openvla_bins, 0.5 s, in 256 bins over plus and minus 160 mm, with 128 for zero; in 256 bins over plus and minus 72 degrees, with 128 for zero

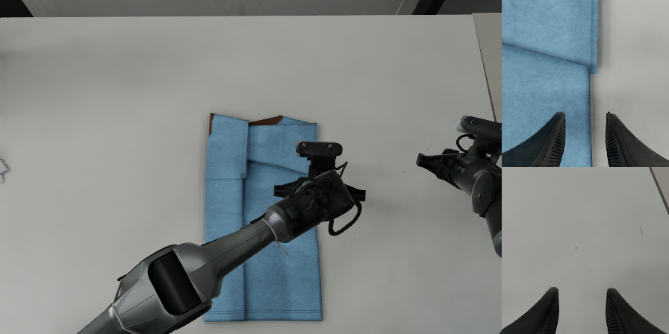R 375 -10 803, 15 -22 96, 96 25 -10, 33. L 128 49 867, 6 3 100, 100 5 -6, 29. Camera 891, 0 -33 -94

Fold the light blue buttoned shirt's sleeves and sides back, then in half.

128 128 128 128 128 128 87 130 129 139 128 127 124 76
